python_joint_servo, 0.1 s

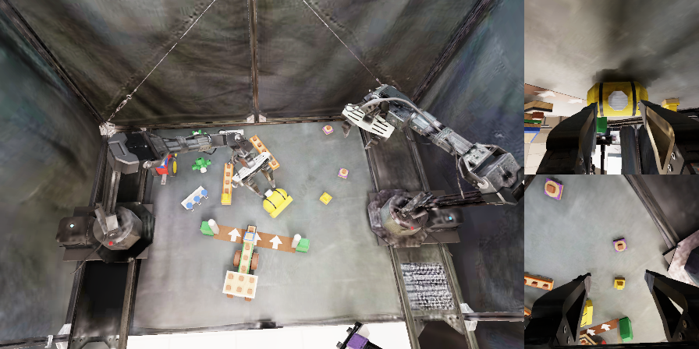R joints -54 -18 25 0 82 76, 213 -315 196, 0 1 -100, -63 -77 -1, 64. L joints 30 30 3 -48 56 -76, 114 -20 52, -48 -44 -76, 68 -73 0, 49. Camera -276 10 1033, 42 -2 -91, -5 -100 0
right.servo_j([-0.941, -0.318, 0.440, 0.006, 1.427, 1.328])
right.gripper.move(0.064)
left.servo_j([0.532, 0.528, 0.056, -0.843, 0.984, -1.328])
left.gripper.move(0.049)

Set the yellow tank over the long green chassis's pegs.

right.gripper.move(0.065)
left.servo_j([0.522, 0.544, 0.052, -0.850, 0.969, -1.327])
left.gripper.move(0.050)
